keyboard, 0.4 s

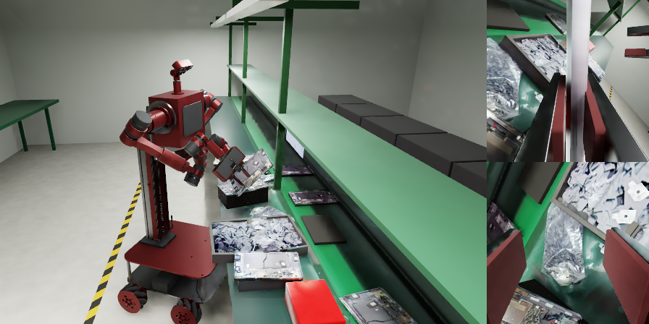R 5 650 1539, 67 74 6, -56 56 -61, 47. L -8 696 1811, 40 18 -90, -62 -67 -42, 8. Camera 911, 0 34 94, 100 0 0

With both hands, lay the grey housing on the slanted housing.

R> a15 f18 w5 i4 q3 l3 L> a8 f5 w12 k3 q1 j4 x8
